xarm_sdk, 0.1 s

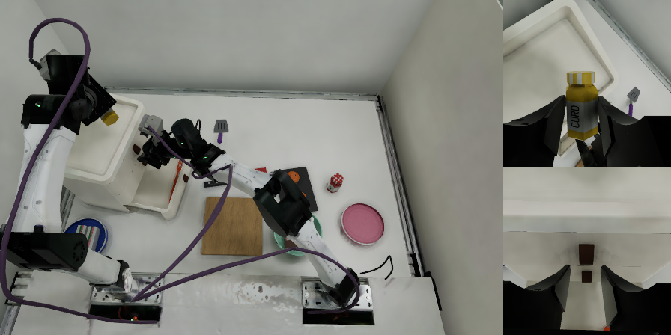R 368 279 183, 16 97 -17, 99 -17 0, 37. L 405 353 347, 69 37 -62, 64 -72 28, 40. Camera -89 -42 963, 47 0 -88, 3 -100 2
right.set_servo_cartesian([368.3, 279.3, 183.4, -179.5, -79.9, 80.0])
right.set_gripper_position(350)
left.set_servo_cartesian([405.5, 353.4, 347.0, 155.9, -47.0, 59.5])
left.set_gripper_position(375)

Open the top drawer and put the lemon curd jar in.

right.set_servo_cartesian([370.2, 288.6, 183.2, -180.6, -79.5, 80.5])
right.set_gripper_position(360)
left.set_servo_cartesian([405.6, 353.4, 347.2, 155.8, -47.0, 59.6])
left.set_gripper_position(265)
